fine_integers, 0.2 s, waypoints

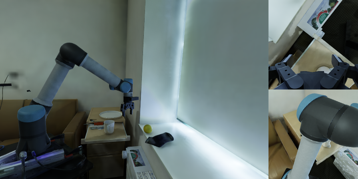R 615 -148 169, -4 -2 -100, -100 4 4, 85. Camera -222 -850 523, 79 60 -13, 61 -79 2
61518,-14820,16911,21457,-22333,-249,8468

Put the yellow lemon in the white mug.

62468,-21011,17652,17993,-25368,-196,8488
